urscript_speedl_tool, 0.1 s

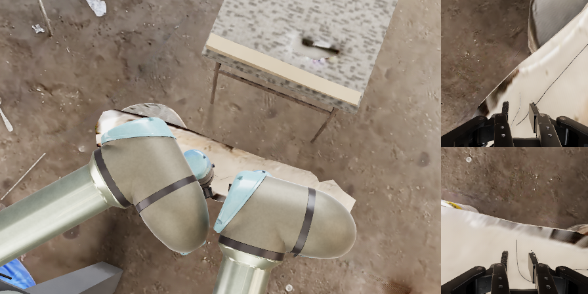R 88 1487 88, -4 100 0, -99 -4 10, 29. L -48 1488 128, 6 100 -3, -30 4 95, 30. Camera 1922, 0 99 15, 100 0 0

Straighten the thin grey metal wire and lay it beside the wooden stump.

speedl(in_tool([0.000, -0.001, 0.013, 0.00, 0.00, 0.00]), a=5) # right
rq_move(167) # right
speedl(in_tool([0.003, 0.000, 0.012, 0.00, 0.00, 0.00]), a=5) # left
rq_move(169) # left
